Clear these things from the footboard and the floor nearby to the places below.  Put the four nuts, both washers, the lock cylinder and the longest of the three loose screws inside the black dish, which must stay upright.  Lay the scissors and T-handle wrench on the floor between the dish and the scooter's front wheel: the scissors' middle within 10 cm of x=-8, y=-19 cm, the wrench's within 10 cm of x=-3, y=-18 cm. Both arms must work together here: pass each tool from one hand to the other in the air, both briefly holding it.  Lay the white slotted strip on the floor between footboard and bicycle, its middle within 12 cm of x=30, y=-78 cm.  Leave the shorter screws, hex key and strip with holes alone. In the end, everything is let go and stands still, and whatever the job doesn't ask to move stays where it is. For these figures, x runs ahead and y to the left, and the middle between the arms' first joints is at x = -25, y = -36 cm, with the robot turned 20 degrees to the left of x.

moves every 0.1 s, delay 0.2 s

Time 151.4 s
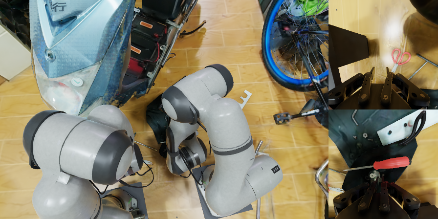C572 R523795283501600495600499500012e525631303 L462774254505594467486533593040e458602262

R499507502
R499503502
hold
R499499502
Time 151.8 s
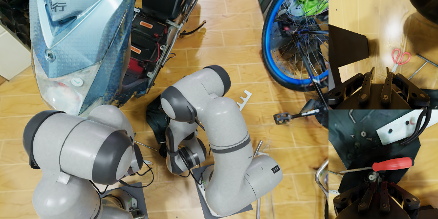C572 R523798283501600495600499500012e524634305 L462774254505594467486533593040e458602262

R499499502
hold
hold
hold
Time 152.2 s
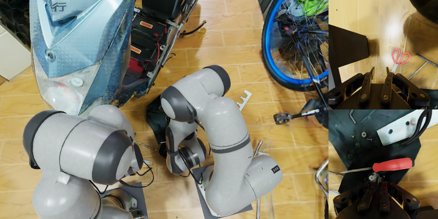C572 R523797284500600495600500500012e524635305 L462774254505594467486533593040e458602262

hold
R500500500500500500518
R500499500500500500518
R500483500500500500518
R500466500500500500511
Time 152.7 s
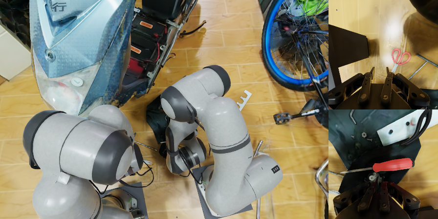C572 R523797284500600495600500500015e525633304 L462774254505594467486533593040e458602262

R499451503
R498450507
R494466519
R492481527500500500500
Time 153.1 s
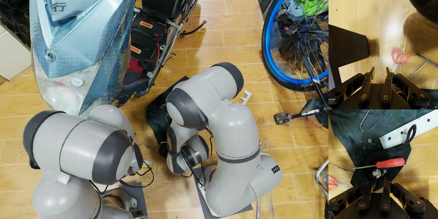C572 R523783285500600496600500501030e529618296 L462774254505594467486533593040e458602262

R491492529501499500500
R492497530
R491498531
R490501533501499499500
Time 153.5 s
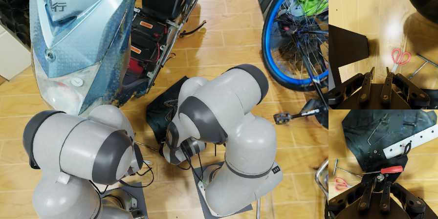C572 R519775296500600496600500501030e535605287 L462774254505594467486533593040e458602262

R491503533
R490505532
R491506532501499500500
R494517528
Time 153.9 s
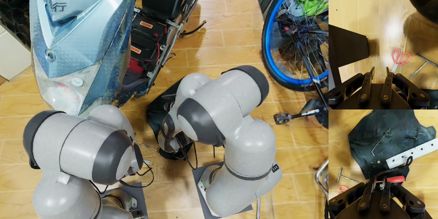C572 R515775309501600498600499502030e534606286 L462774254505594467486533593040e458602262

R495526519
R494530516501499500500
R496516512
R499512504
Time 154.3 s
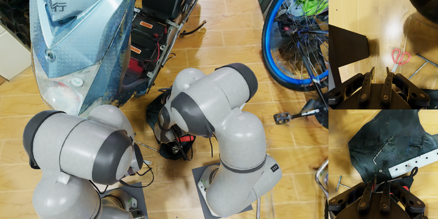C572 R512782319501600499600499503030e531612292 L462774254505594467486533593040e458602262

R500513500
R500518501
R499516502
R499511502
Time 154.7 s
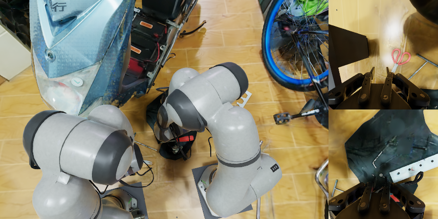C572 R511788320501600499600499503030e528618296 L462774254505594467486533593040e458602262

R500508501
R500509501
R500509501501499501500
R499509501
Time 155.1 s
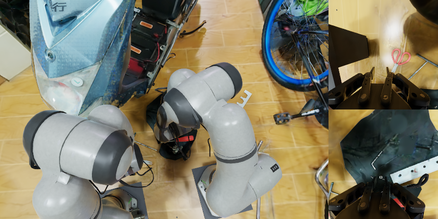C572 R511792321501600499600499503030e527622299 L462774254505594467486533593040e458602262

R500507501
R499504501
R499502501
hold
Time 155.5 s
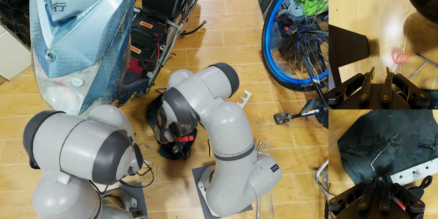C572 R511795321501600500600499504030e526625300 L462774254505594467486533593040e458602262

hold
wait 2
R500504500500501500500
R499506499
R499507499500502500500
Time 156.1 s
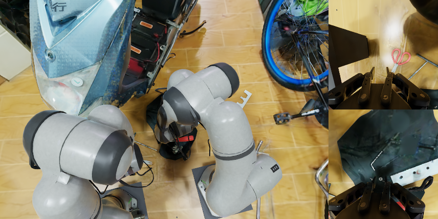C572 R511795321501600500600499504030e526626301 L462774254505594467486533593040e458602262

R499506500
R500506500500502500500
R499506500
R499507500
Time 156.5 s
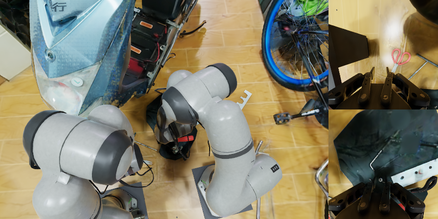C572 R511797321501600500600499502030e526628302 L462774254505594467486533593040e458602262

R499507500
R500506500
R500506500
R500506500
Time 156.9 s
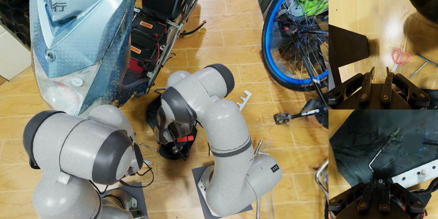C572 R511800320501600500600499501030e525631303 L462774254505594467486533593040e458602262

R500506500
R500500500
hold
R500499500
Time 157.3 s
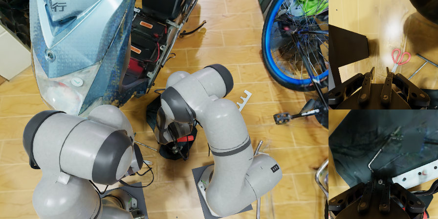C572 R511801320501600500600499501030e525632303 L462774254505594467486533593040e458602262

hold
R500499500500500500470
R500499500500500500470
R501499500500500500472
R501500499500500500481
R500500500500500500488
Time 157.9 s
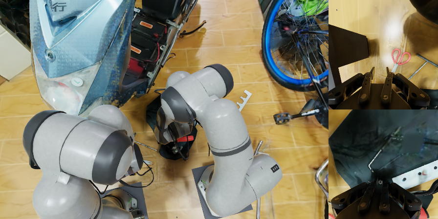C572 R511801320501600500600499501015e525631303 L462774254505594467486533593040e458602262

R500500500500500500488
R500500500500500500488
R500483500
R500465500
R501450495498500500490
R503448490
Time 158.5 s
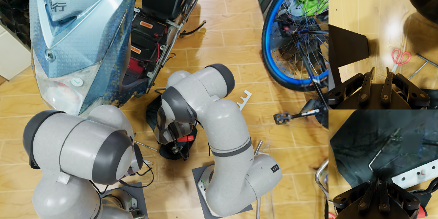C572 R511797321500600500600500501012e526628301 L462774254505594467486533593040e458602262

R506465479
R508480470499500500490
R508490468
R507494471499501500490
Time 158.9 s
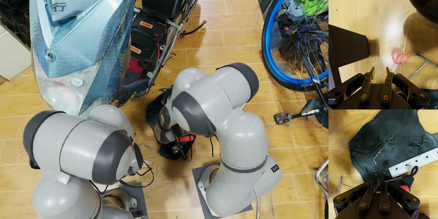C572 R513780315500600498600500501012e532610291 L462774254505594467486533593040e458602262

R508496469
R507500471
R507500471500501500490
R508500469
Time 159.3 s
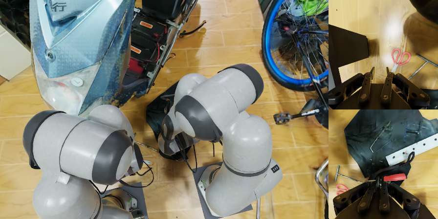C572 R516777302501600496600499501012e533608288 L462774254505594467486533593040e458602262

R506500476
R506505477499500501490
R506511473
R505510478
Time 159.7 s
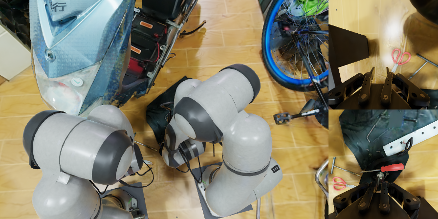C572 R520777290501600496600499500012e532609289 L462774254505594467486533593040e458602262

R503516487
R500522494
R501527494
R501516497
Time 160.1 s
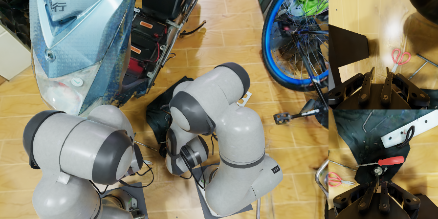C572 R522783283500600494600500500012e529615294 L462774254505594467486533593040e458602262

R499509501
R499509503
R500514502
R500513502
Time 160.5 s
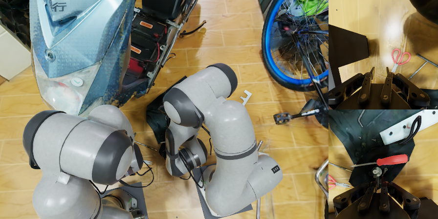C572 R522789281500600495600500500012e526625300 L462774254505594467486533593040e458602262

R500509501
R500508501
R500508502
R500509502
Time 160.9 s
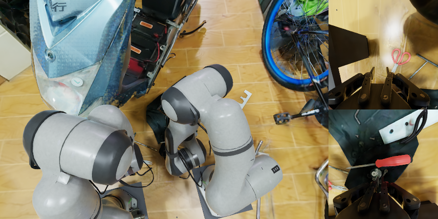C572 R522793282500600494600500500012e525630302 L462774254505594467486533593040e458602262

R500507501
R500504501
R500502501
hold
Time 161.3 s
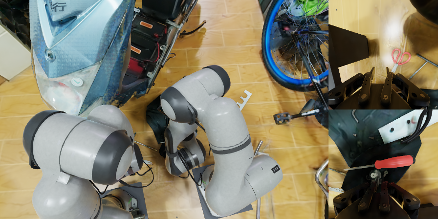C572 R522796282500600494600500500012e524633304 L462774254505594467486533593040e458602262

hold
hold
R500500500500500499514
R499500500500500500512
R499481500500500500512
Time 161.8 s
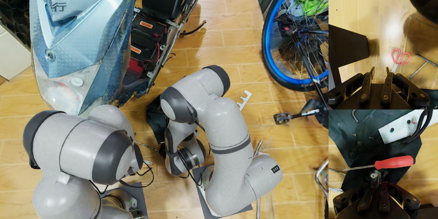C572 R522796282500600495600500500012e524632303 L462774254505594467486533593040e458602262

R500462501500500500505
R501444498
R501441497
R501466498
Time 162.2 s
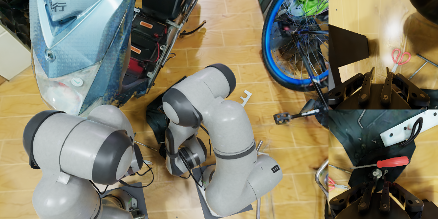C572 R522787283500600495600500501024e526623298 L462774254505594467486533593040e458602262

R501490498
R500506499
R500504501
hold
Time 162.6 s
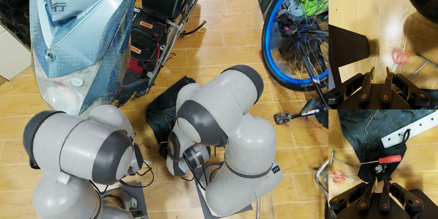C572 R522775282501600495600499500024e533606286 L462774254505594467486533593040e458602262

hold
hold
hold
hold
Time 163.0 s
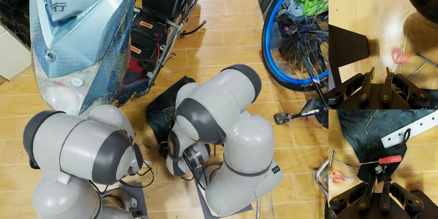C572 R522775282501600495600499500024e533607287 L462774254505594467486533593040e458602262

hold
hold
hold
hold
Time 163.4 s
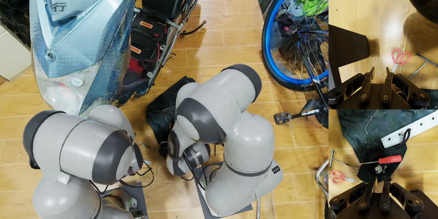C572 R522775282501600495600499500024e533607287 L462774254505594467486533593040e458602262

hold
hold
hold
hold
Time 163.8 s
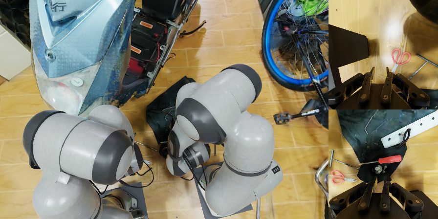C572 R522775282501600495600499500024e533607287 L462774254505594467486533593040e458602262

hold
hold
hold
hold
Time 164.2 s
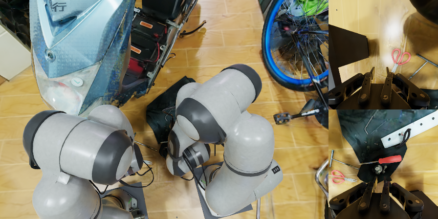C572 R522775282501600495600499500024e533607287 L462774254505594467486533593040e458602262

done
